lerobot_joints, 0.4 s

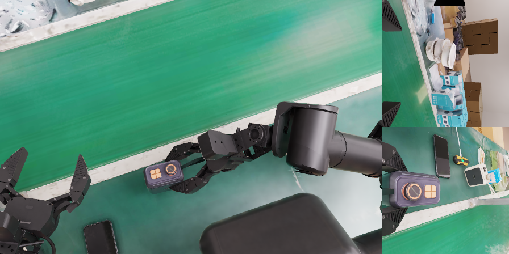R joints -14 -38 39 -145 -28 65 34, 251 74 103, -2 78 -62, 99 -7 -11, 54. L joints 37 18 48 -157 38 46 -32, 363 276 248, 86 -41 -30, -43 -90 -3, 108. Camera 150 63 973, 22 -8 -97, -32 -95 0
{"right_j1.pos": -14.0, "right_j2.pos": -37.8, "right_j3.pos": 39.2, "right_j4.pos": -144.7, "right_j5.pos": -28.2, "right_j6.pos": 65.4, "right_j7.pos": 33.5, "right_grip.pos": 50, "left_j1.pos": 37.3, "left_j2.pos": 18.3, "left_j3.pos": 47.8, "left_j4.pos": -157.2, "left_j5.pos": 38.5, "left_j6.pos": 46.4, "left_j7.pos": -32.4, "left_grip.pos": 100}

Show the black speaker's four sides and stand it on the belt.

{"right_j1.pos": -11.4, "right_j2.pos": -34.8, "right_j3.pos": 17.8, "right_j4.pos": -125.4, "right_j5.pos": -49.6, "right_j6.pos": 70.3, "right_j7.pos": 51.0, "right_grip.pos": 12, "left_j1.pos": 35.7, "left_j2.pos": 29.1, "left_j3.pos": 36.3, "left_j4.pos": -158.8, "left_j5.pos": 39.1, "left_j6.pos": 47.5, "left_j7.pos": -32.0, "left_grip.pos": 100}
